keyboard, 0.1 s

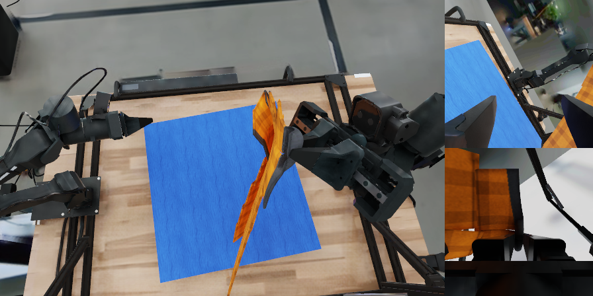R 79 324 129, -88 -47 -12, 36 -48 -80, 12. L -198 654 342, 94 20 27, 31 -85 -43, 49. Camera 966, -2 92 38, 100 2 0

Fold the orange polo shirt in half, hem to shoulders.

R> x12
